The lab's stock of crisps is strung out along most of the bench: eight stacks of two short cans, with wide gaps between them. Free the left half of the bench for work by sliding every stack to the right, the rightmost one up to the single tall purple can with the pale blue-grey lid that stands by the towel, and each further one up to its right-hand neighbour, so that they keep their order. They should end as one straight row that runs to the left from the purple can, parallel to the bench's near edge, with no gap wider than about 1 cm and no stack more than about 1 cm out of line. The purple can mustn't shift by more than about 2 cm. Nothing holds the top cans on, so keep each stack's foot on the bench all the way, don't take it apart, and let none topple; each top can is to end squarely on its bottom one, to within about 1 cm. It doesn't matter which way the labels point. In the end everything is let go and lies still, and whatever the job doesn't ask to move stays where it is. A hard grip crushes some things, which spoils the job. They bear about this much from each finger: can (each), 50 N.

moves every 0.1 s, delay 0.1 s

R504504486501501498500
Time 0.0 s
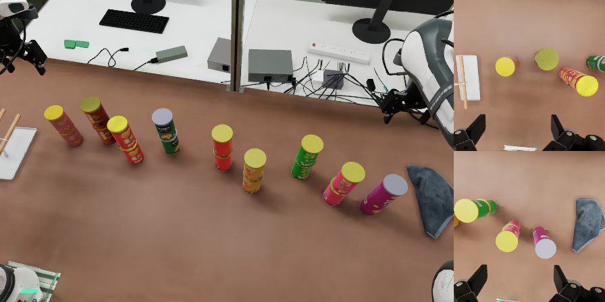C560 R616669368502600492600498495088e596610256 L359667408499600493599500490088e337609297

R508507472501503496500
R511510458502504495500
R511506459503504495500
R509505453504505493500
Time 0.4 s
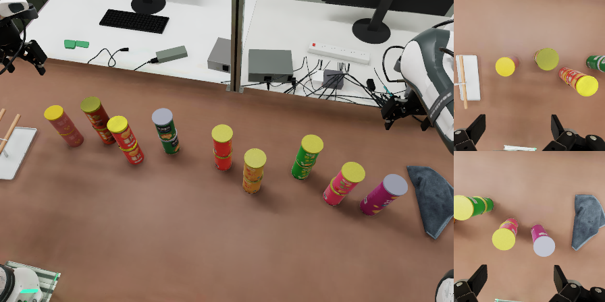C560 R617672363503600492600496493088e595609252 L359667408499600493599500490088e337609297

R509506449505507491500
R508509445506508490500
R506507454505506491500
R502509453507507489500
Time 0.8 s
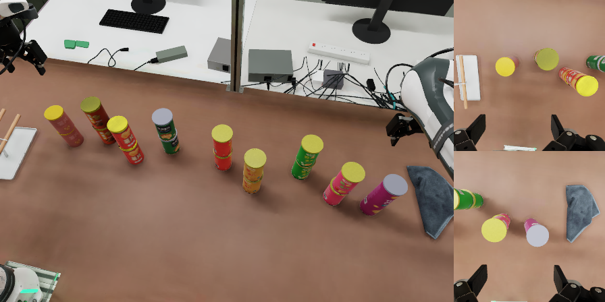C560 R619675352509599495599490487088e592605238 L359667408499600493599500490088e337609297

R500510452510509486500
R498510457510509487500
R490511460512510485500
R485511464515510483500
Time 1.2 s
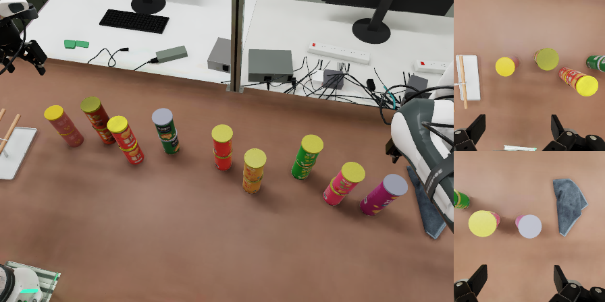C560 R619678342520598501596481478088e588605223 L359667408499600493599500490088e337609297

R478513472518511481500
R473515478520510481500
R470518485521509484500
R470521490522507486500
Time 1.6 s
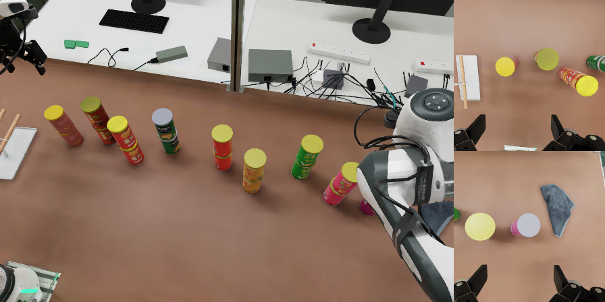C560 R611683336536592513589471464088e582607209 L359667408499600493599500490088e337609297

R478518493519505489500
R482522496515504493500
R484524498513504497500
R483528501512503499500
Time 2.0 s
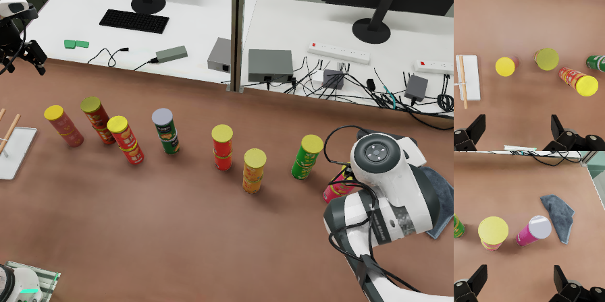C560 R600691336544586527584471455088e577609201 L359667408499600493599500490088e337609297

R489521501510503499500
R492525500507503499500
R493529500504504500500
R492536501503504501500
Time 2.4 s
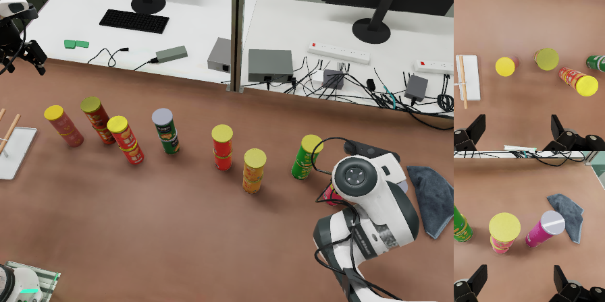C560 R595700336544584532583475451088e575610201 L359667408499600493599500490088e337609297

R494530502502503501500
R496535503501503499500
R497538504501504498500
R497544504500504497500
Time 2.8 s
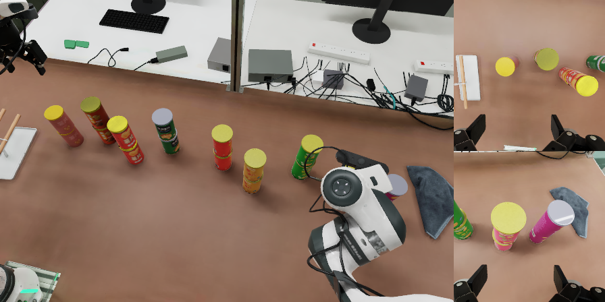C560 R592710335544584532582477448088e574609205 L359667408499600493599500490088e337609297

R497537504500503498500
R498538505502502496500
R499540506505501494500
R500545505507501493500
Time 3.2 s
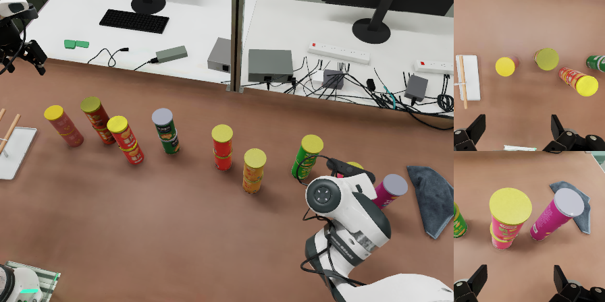C560 R591722336549582531579473445088e572607214 L359667408499600493599500490088e337609297

R499537502506501495500
R500538503509499496500
R500539506513496495500
R501537505514496496500
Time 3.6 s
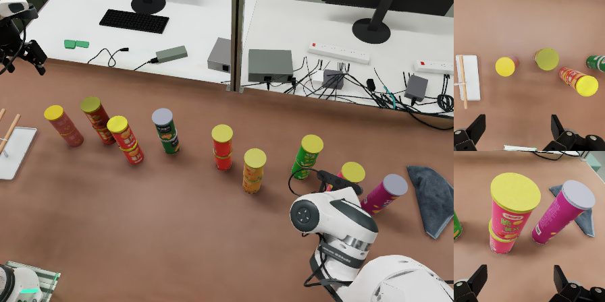C560 R591733337555574538577472443088e569607225 L359667408499600493599500490088e337609297

R500542504516495498500
R499539506517494500500e554497562
R498530507515495501500e571496558
R494528509515494505500e619503569
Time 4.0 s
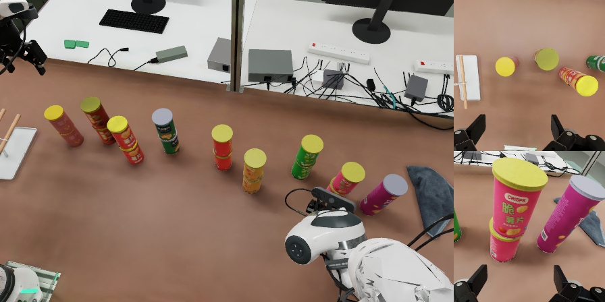C560 R593744337557562554579476444088e571608237 L359667408499600493599500490088e337609297

R491531508513494507500
R491533506512494508500e610521566
R491528504509496509500e586523551
R493524502507497508500
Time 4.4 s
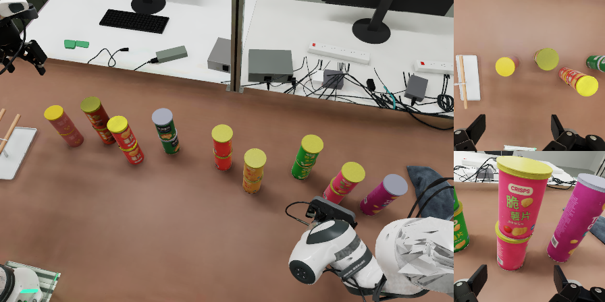C560 R593750340552554567584485447088e594609252 L359667408499600493599500490088e337609297

R495518502507497506500
R497512503508496504500
R497510502509496503500
R496509501509496502500e527519519
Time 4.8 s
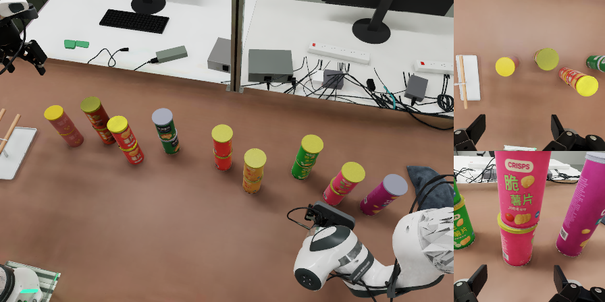C560 R593756341546553571586494449088e610615262 L359667408499600493599500490088e337609297

R495509501509496502500e531522520
R495509500506496502500
R495508498504498503500
R497505499502499502500e516511507
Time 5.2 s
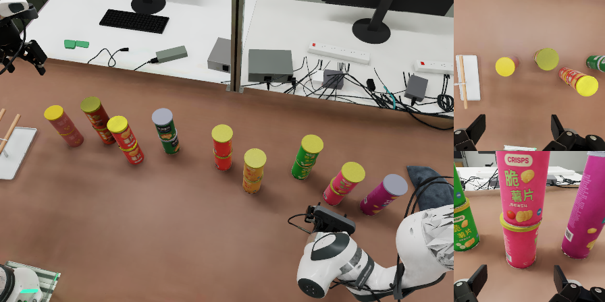C560 R592758342543548576588498452088e616619266 L359667408499600493599500490088e337609297

R498500499e510506504
R499498500
R500498500
hold
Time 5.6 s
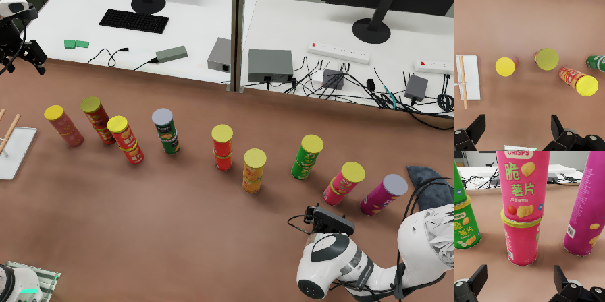C560 R592759342542548577588499453088e619622267 L359667408499600493599500490088e337609297

R499499498
R499500498
hold
hold
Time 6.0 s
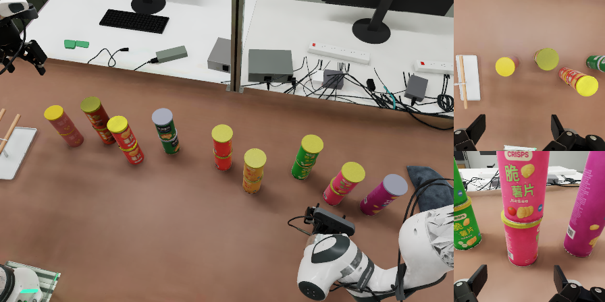C560 R592758341542547578588500453088e620622267 L359667408499600493599500490088e337609297

hold
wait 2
R506501514
R513502528
R516503534
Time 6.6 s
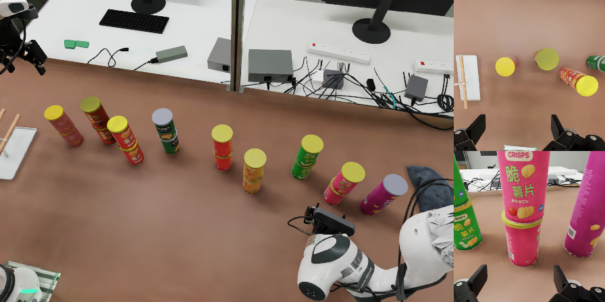C560 R592758342541547578588500453088e621622268 L359667408499600493599500490088e337609297

R518510537e529523510
R516516535e533528513
R513520531497500500500
R511522527496500500500
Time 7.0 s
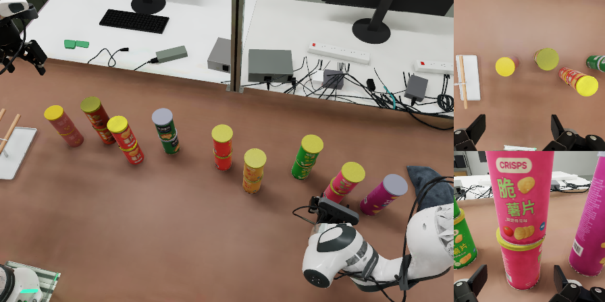C560 R597758352542544579588502453088e625625269 L359667408499600493599500490088e337609297

R508519521496500500500
R505514517497499499500
R503511514497499499500
R502508511497499498500e507510506
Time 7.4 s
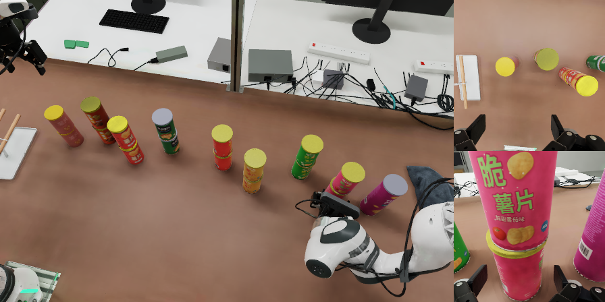C560 R599762357542546578588503452088e631631271 L359667408499600493599500490088e337609297

R501507509497498498500e505509505
R500506508498498498500
R501506506498499498500
R502505505498499498500
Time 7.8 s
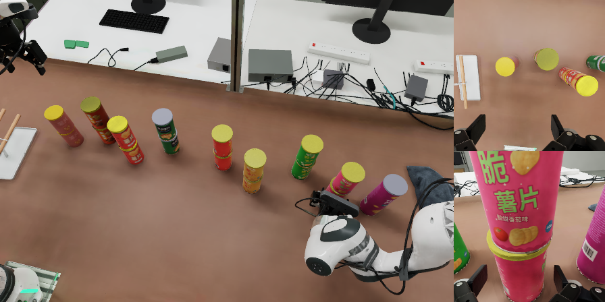C560 R599763358541546579588503452088e632633272 L359667408499600493599500490088e337609297

R503505505498499498500
R503505507
R502506507
R500506505
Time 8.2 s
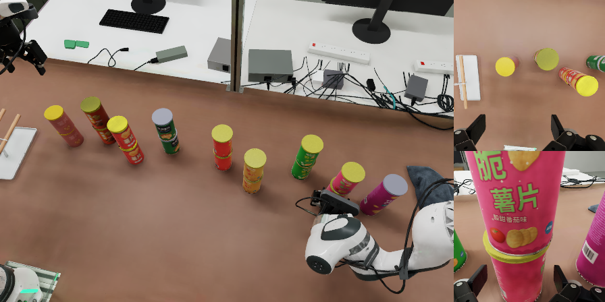C560 R601764359542546578588501452088e633634272 L359667408499600493599500490088e337609297

R498504503
R496503502
R496501502
R497502503
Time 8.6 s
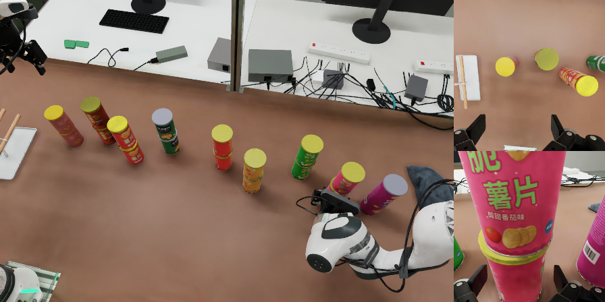C560 R601765360542547578588501452088e634636273 L359667408499600493599500490088e337609297

R498504505
R498504504
R498503503
R497502502
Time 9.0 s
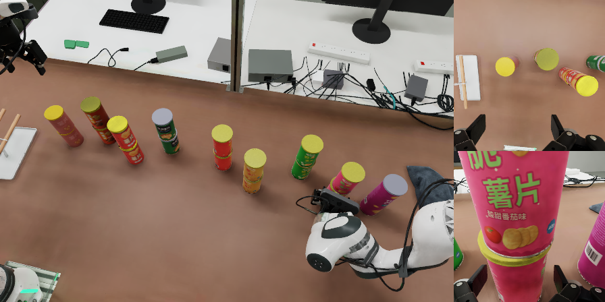C560 R601765360542546578588500452088e634636274 L359667408499600493599500490088e337609297

R497501502
R498503503
R499505504
R499504504
R499503503
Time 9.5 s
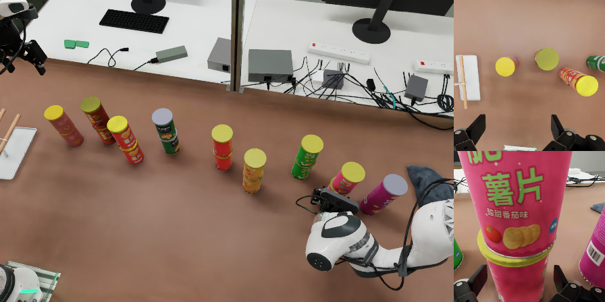C560 R602766361542546578588500453088e634637274 L359667408499600493599500490088e337609297

R498502502
R498501501
R498501500
hold
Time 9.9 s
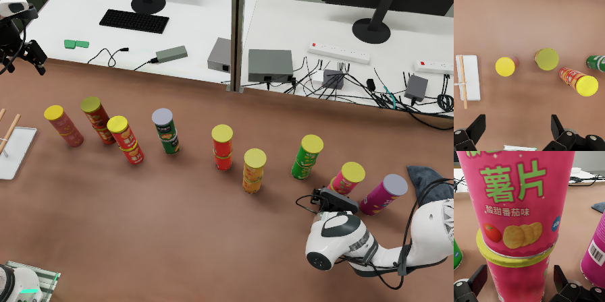C560 R601767362542547578588500453088e635637275 L359667408499600493599500490088e337609297

hold
hold
hold
hold
R501499500500500500460
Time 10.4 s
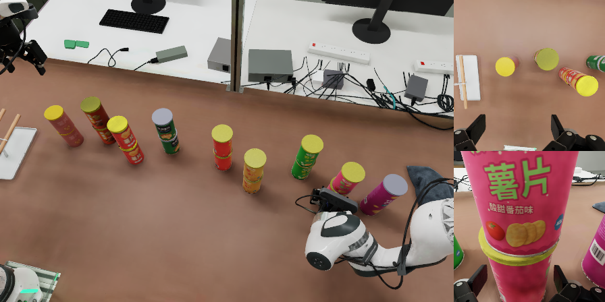C560 R601767362541547578588500453088e634637275 L359667408499600493599500490088e337609297

R500500500500500500460
R500500500500500500460
R501499500500500500460
R504500498500503500460
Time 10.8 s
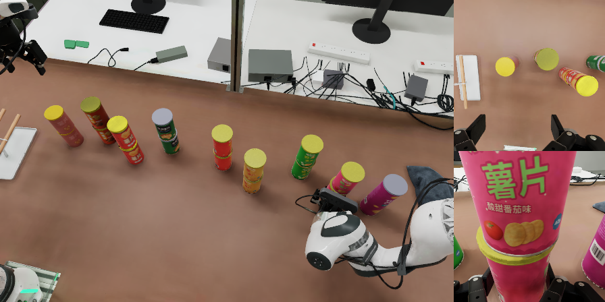C560 R601767362541547578588500453067e634637275 L359667408499600493599500490088e337609297

R508500495500506500460
R516499492500512500460
R523499488500519500490
R526499485500522500490
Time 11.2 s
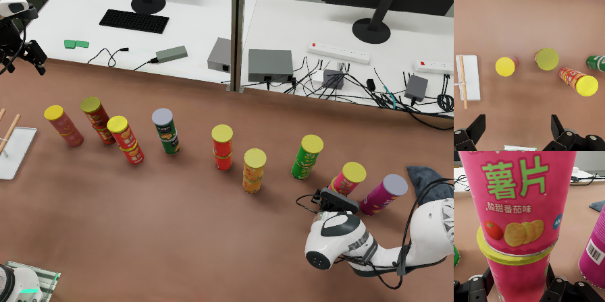C560 R603767361545547576586500449067e634637275 L359667408499600493599500490088e337609297

R525499485501523501490
R520499488501520501490e512517505
R517498490501518501490e515518503
R513499492500515501490
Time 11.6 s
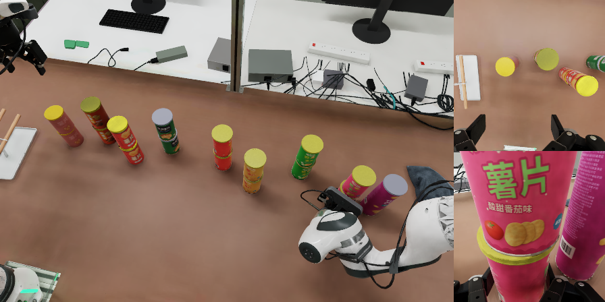C560 R610767358558546567576499434067e634639276 L359667408499600493599500490088e337609297

R512501491500514502490
R511500492500511501490
R510500492500510501490e516515498
R509500492500508501490e515513497
